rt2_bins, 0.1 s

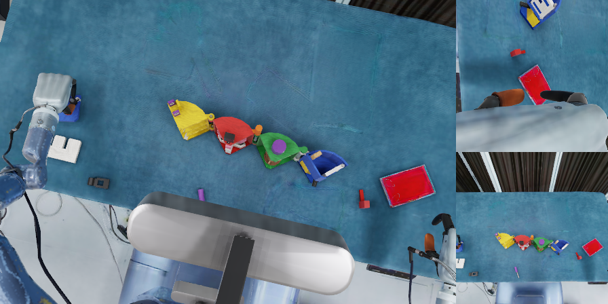R 315 -429 208, 45 28 -85, 89 -4 46, 21, tips 3 102 108, -8 122 133, -13 79 74, -29 85 66, -47 88 59. L 454 483 31, 3 -16 -99, 98 18 0, 17, tips -3 103 109, 14 122 133, 23 76 92, 36 81 76, 55 87 71. Camera 216 -5 1103, 18 4 -98, 23 -97 0

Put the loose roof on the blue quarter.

0 128 128 128 128 128 128 184 128 128 128 128 128 128 128 128 128 128 128 128 128 128 128 125 118 131 127 128 123 255 128 128 128 128 128 128 128 128 128 128 128 128 128 128 128
